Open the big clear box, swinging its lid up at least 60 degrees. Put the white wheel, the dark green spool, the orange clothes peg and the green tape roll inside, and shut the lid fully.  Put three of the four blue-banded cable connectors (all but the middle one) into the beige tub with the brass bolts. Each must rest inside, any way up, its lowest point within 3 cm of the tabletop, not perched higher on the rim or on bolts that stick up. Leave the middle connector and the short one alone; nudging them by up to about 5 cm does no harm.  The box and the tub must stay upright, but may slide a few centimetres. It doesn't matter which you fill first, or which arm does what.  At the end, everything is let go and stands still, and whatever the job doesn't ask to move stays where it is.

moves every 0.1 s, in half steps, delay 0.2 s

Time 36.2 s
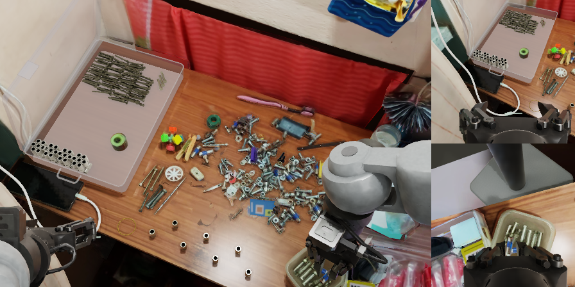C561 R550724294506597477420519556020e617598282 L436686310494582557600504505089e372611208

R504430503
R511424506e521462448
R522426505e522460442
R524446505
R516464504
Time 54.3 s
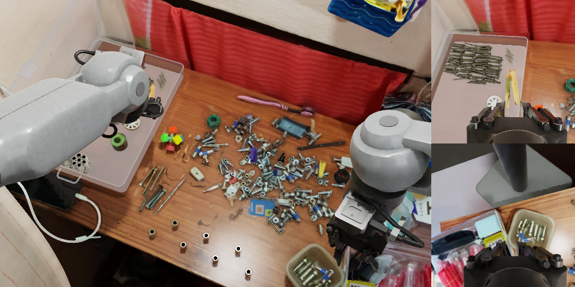C561 R555704294506597477420519556020e622588269 L460709381498588548598510485027e420601278

L413560502496446497490e477572509
L423558489494454497490e479564505
L440548482494464497490e484548502
L462530485496476499490e490530501
L486510496500490500490e496512499
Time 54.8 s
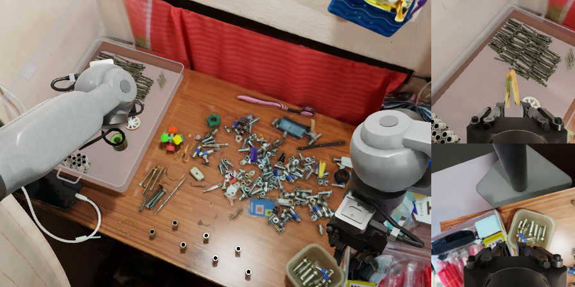C561 R555704294506597477420519556020e622588269 L440723383479588542595508529027e415617280

hold
hold
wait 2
L502508500
L502516500
L500522498e490536499
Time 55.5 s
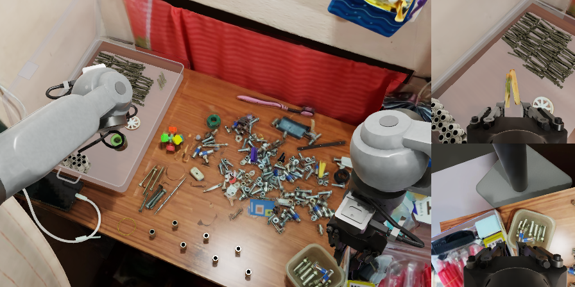C561 R555704294506597477420519556020e622588269 L436726382476588540593509536027e413621280

L500522500e488540498
L502516498498500498514
L500504500498500500512
L498498502500500500510
hold
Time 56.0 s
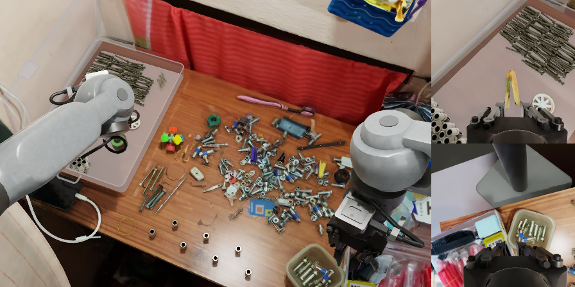C561 R555704294506597477420519556020e622588269 L436730382477589540593509536032e412626280

hold
hold
hold
L500486500
L500472500
L520444501500500500510
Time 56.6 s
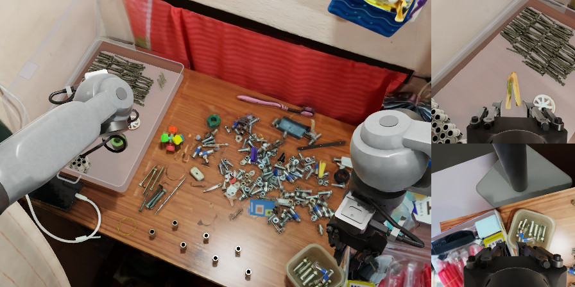C561 R555704294506597477420519556020e622588269 L436729382477589540593509536038e412626280

L540428499500500500510e500488498
L564424503500500500507e509496505
L577436500
L563458500
L538468501
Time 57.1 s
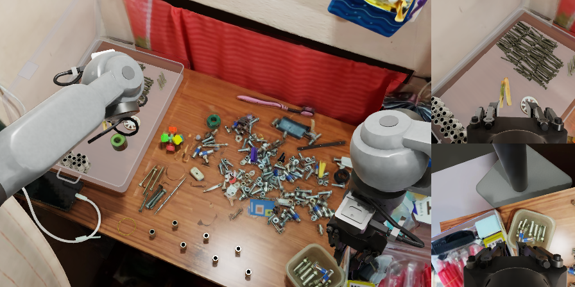C561 R555704294506597477420519556020e622588269 L444715382476589539593509537048e412623280

L512486500e496516499
L506494501e494520499
L505506497
L500504498
hold
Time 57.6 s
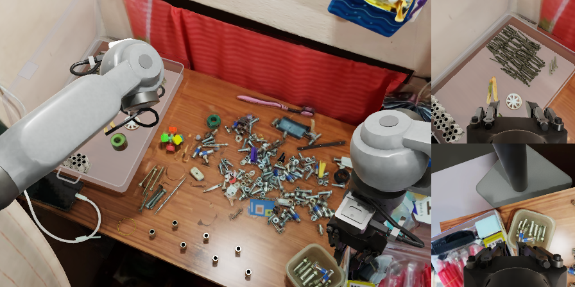C561 R555704294506597477420519556020e622588269 L451709382476589540593509536048e416624282

hold
L555522508501514496500e517518510
L681562517500542486500e562556535
L787596497495562475500e601590546
L750584476491552477500e590580535
L607540484495520489500e541538514
L512506504
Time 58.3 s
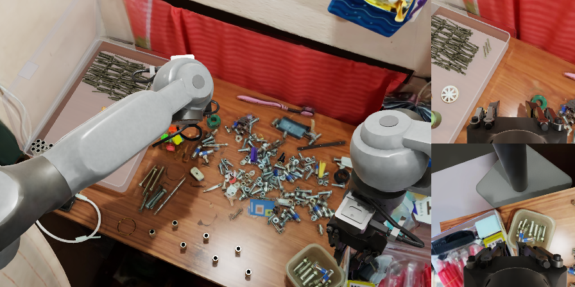C561 R555704294506597477420519556020e622588269 L491722382499591542600498506048e427634287

L493498505
L496498501
hold
hold
hold
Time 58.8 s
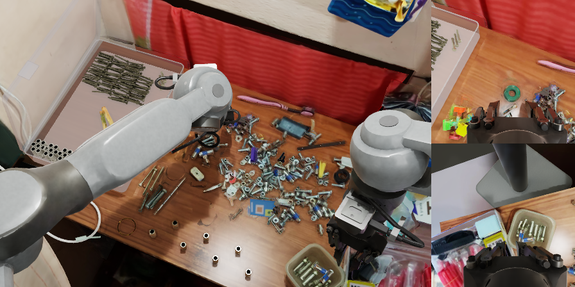C561 R555704294506597477420519556020e622588269 L498725381504591541600496501048e432638289

hold
L502508516
L502518531
L499528524
L494532515e523490507
L497526508e519484507
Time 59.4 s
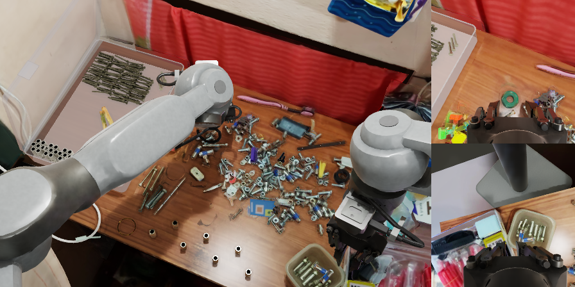C561 R555704294506597477420519556020e622588269 L499726384504591542600495501048e434639290

L492514511
L493506507500500500460
L498504502500500500460
L496504499498500502463
L496504499498500502468
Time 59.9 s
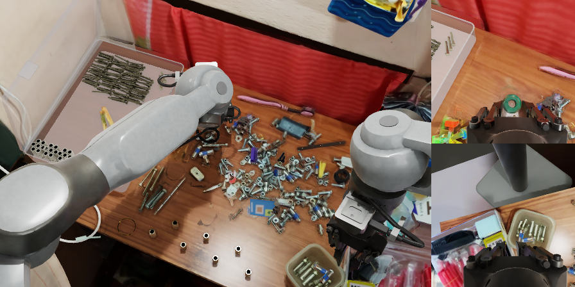C561 R555704294506597477420519556020e622588269 L499730386504591542600495501035e438638291

L498504500500500500468
L498504500500500500468
L498488498
L498472498
L477440489
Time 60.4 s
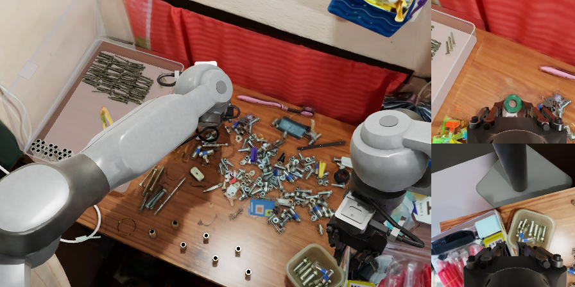C561 R555704294506597477420519556020e622588269 L498730386504591541600495501033e437637290

L457420478
L440418470
L439426459
L452450465
L471464478
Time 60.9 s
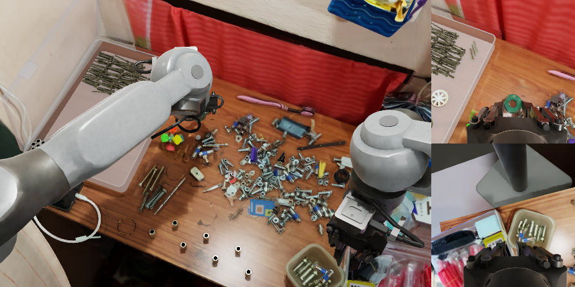C561 R555704294506597477420519556020e622588269 L488714381504591541600495502033e426629287

L492486487
L499496496
L503502496
hold
hold
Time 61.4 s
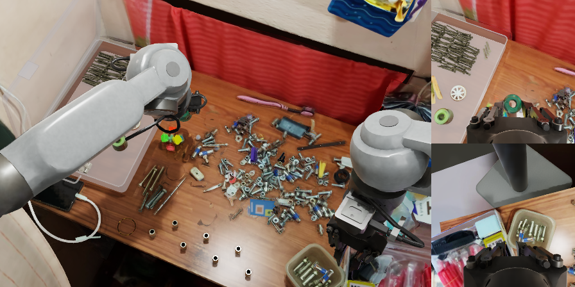C561 R555704294506597477420519556020e622588269 L482708378504591541600495501033e417624283

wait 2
L480506495500496500490e487502494
L428522478500488500490e451506473
L371542452500478502490e411510445
L339558423499472504490e389514422
L352560403498474500490e391514410
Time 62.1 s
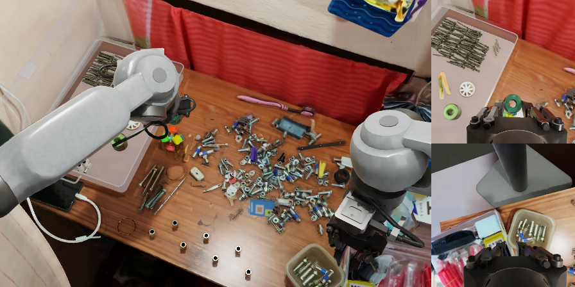C561 R555704294506597477420519556020e622588269 L473710375502591542600495508033e411625279

L382552403496478499490e411512415
L431534430498486500490e445510442
L480514467e479504475
L501504490
hold
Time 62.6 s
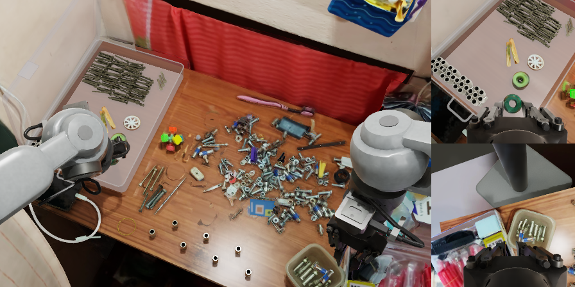C561 R555704294506597477420519556020e622588269 L443720357493591541596495527033e390628262

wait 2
L500518500
L500534500
L498544498
L498544500
L498526500500500500514
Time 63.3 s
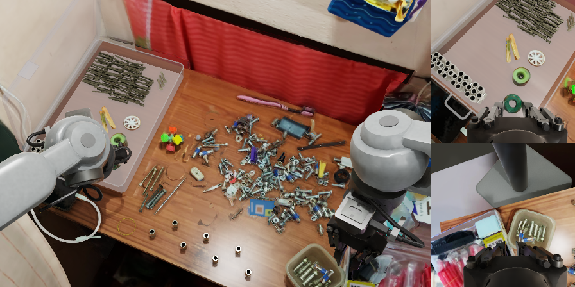C561 R555704294506597477420519556021e622588269 L443725357493591541596495527033e390629261

L496512499498500500512
L498500502500500500510
hold
hold
hold
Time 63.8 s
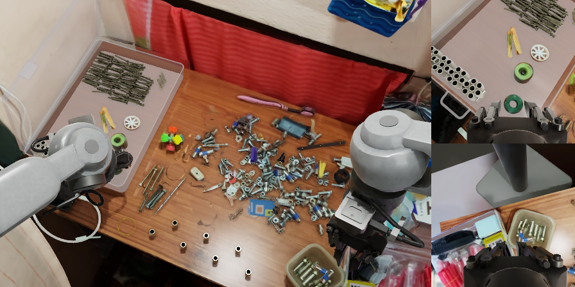C561 R555704294506597477420519556021e622588269 L443729356493591541596495527044e390631262

hold
L500484502
L500468500
L497430504502502500512
L499402508502504500512
L494386525510508501508
L491386537516514502500
